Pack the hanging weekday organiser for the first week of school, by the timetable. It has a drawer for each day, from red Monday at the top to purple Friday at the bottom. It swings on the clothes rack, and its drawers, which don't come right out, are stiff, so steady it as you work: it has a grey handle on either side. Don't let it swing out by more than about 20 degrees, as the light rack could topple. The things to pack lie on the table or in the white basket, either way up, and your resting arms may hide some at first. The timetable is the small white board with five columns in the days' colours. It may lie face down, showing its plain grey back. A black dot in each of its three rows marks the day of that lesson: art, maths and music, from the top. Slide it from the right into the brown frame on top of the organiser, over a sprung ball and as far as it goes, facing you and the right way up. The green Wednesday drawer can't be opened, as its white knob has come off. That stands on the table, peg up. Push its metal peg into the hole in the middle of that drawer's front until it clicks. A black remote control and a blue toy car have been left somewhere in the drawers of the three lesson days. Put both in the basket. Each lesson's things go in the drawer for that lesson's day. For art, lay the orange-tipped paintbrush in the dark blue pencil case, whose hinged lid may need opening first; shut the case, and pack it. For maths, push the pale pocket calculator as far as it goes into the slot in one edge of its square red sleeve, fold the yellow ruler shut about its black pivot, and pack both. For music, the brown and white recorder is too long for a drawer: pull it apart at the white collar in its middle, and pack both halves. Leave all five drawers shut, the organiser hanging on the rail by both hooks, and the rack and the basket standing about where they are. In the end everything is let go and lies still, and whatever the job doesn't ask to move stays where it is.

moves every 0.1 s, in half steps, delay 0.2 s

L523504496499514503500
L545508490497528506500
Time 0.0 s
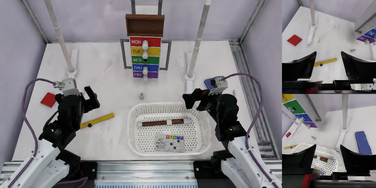C559 R554695368463524590591530530090 L437690362492535593596480516090

L565514485497542511500
L578516479496550514500
L582518477499552514500
L583514479499554514500
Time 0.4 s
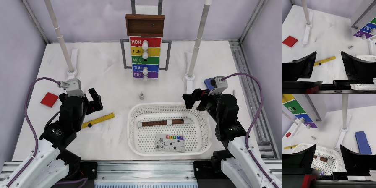C559 R554695368463524590591530530090 L442691361499536593598481508090

L583512479501554513500
L584506481503554512500
L587506479504554511500
L589504478504556511500
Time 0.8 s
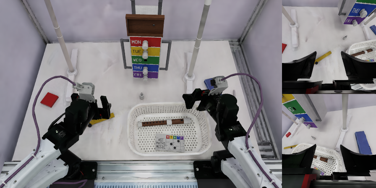C559 R554695368463524590591530530090 L455696357523541588597488481090

L588504476505556509500
L586502477505554509500
L588498476507556508500
L591496474509556507500
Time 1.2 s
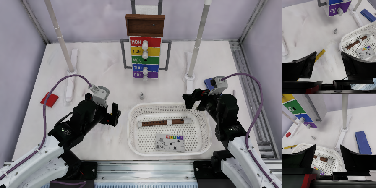C559 R554695368463524590591530530090 L467700352542546578590493456090

L591490474509556504500
L594484475510556501500
L593482477510556501500
L596476478511558498500
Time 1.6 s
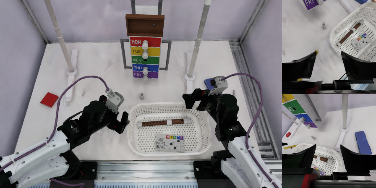C559 R554695368463524590591530530090 L477706347556553564576497435090

L599470479512558497500
L601472478513558495500
L600476476513560495500
L599482474511560496500
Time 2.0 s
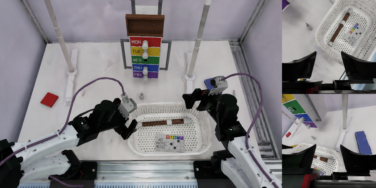C559 R554695368463524590591530530090 L488711342567559546557499418090

L600490464507562496500
L597500457503564498500
L593508452501564497500
L589512450502564499500
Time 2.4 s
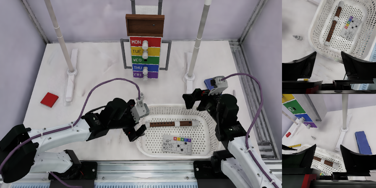C559 R554695368463524590591530530090 L499713339574560530536502407090

L585524436500570500500
L582532419497576502500
L573540403496580505500
L559550391494578506500
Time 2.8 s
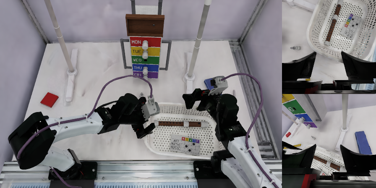C559 R554695368463524590591530530090 L509714343576561525529503404091

L546556380494578506500
L536562372492578507500
L529562369491576508500
L526562366492576510500
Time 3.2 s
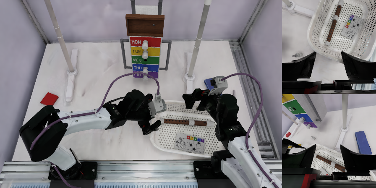C559 R554695368463524590591530530090 L514714347577560523526504404092

L519562363490576511500
L518562362491576512500
L517562363491576512500
L517562363491576512500
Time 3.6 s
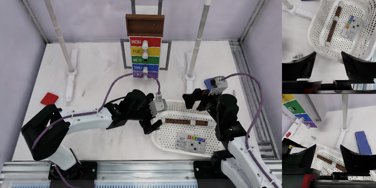C559 R554695368463524590591530530090 L516714347578558524526505404092

L517562363491576512500
L517562363491576512500
L517562363491576512500
L517562363491576512500
L517562363491576512500
L517562363491576512500
L517562363491576512500
L500500500500500500500
hold
L501502495
L502504492
L502504492
L502504492
L502504492
L502504492
L502504492
L502504492
L501502495
L501500497500500500500
L500500500
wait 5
R500494504501486490500 L492488495499500505500
R501488506502472480500 L485476490494500510500
R508478509504460472500 L483466487493506523500
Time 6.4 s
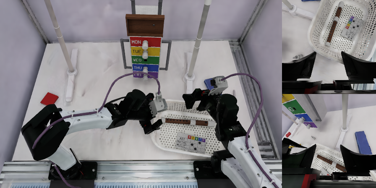C559 R553695368463524589591529530090 L516714347578558524526505404091

R513458513508456467500 L481456483492510533500
R511442507516450468500 L487450487496514540500
R510438497519448466500 L494448490497516541500
R510442489519448466500 L494462497497516546500
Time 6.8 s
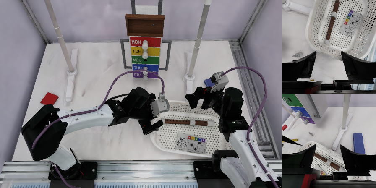C559 R557695370456531584589521540090 L515711345572567518521504402091

R510446485517448467500 L485480502497514553500
R513448487518450468500 L479490503496514556500
R518448492518452468500 L479490503499514557500
R516450495519458473500 L476488503500514556500
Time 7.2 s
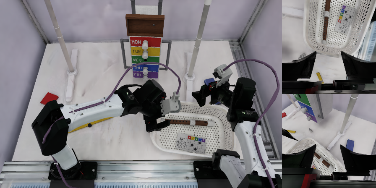C559 R561687370445533577582504557090 L518705342559580507507504400091

R514452496518460475500 L474488504500514556500
R509458492516462476500 L474486504500512556500
R508460490516464479500 L475486505500512556500
R502470487511472487500 L483490510502512547500
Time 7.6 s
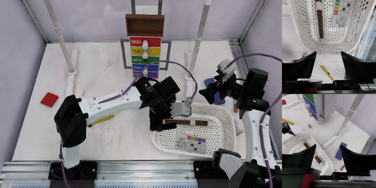C559 R566681372438536570572488569090 L520705340538592499494502400091

R494480485508478493500 L488494512504510542500
R489486486503484498500 L490510518506504526500
R489486490503488501500 L494522522509500516500
R492482495504492502500 L486534524509494507500
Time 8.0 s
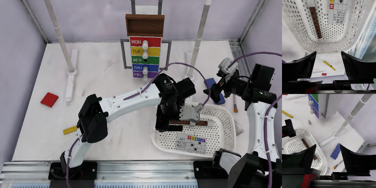C559 R568679371435538565563480575090 L523706340519598495484498401091

R492480498505494504500 L487540529509492504500
R495480499504494502500 L488550528508492502500
R495486499 L495544531511492498500
R497492499 L496540533510492497500
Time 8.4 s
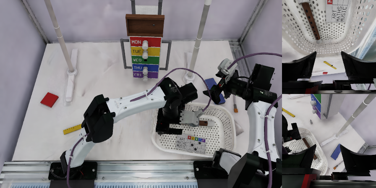C559 R567678370433538563560479577090 L522713339513599494481497402091

L493538532510490497500
R500504500 L483524533510490497500
R500504500 L475512533510490497500
L463496531511488496500
